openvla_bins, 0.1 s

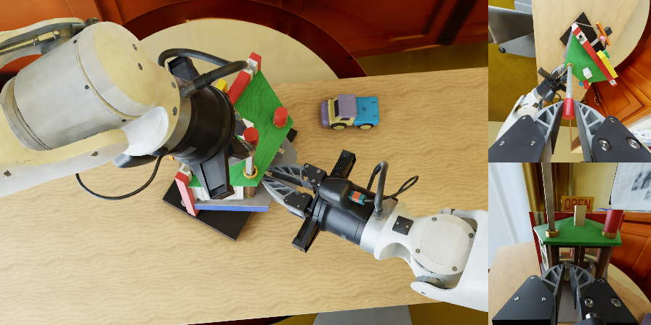R 35 20 886, -84 -37 38, 49 -83 26, 6. L 4 -26 697, 48 10 87, -31 -91 28, 16. Camera 1064, 0 -29 -96

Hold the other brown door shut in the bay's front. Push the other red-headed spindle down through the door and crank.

128 128 128 128 128 128 0 128 128 130 128 128 128 0
